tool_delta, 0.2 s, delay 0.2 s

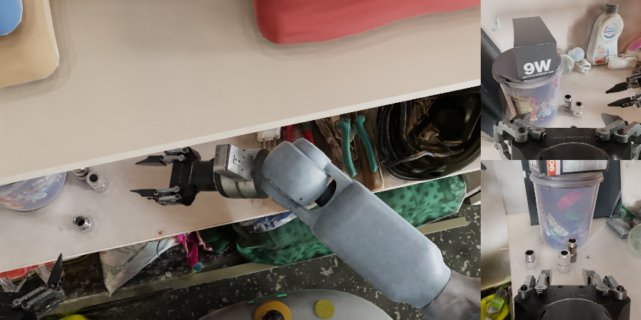R -174 921 239, -86 49 11, 12 0 99, 47. L -308 804 98, 3 57 82, 100 0 -3, 104. Camera 1003, 0 96 28, 100 0 0

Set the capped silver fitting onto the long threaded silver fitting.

R504497537502500499499
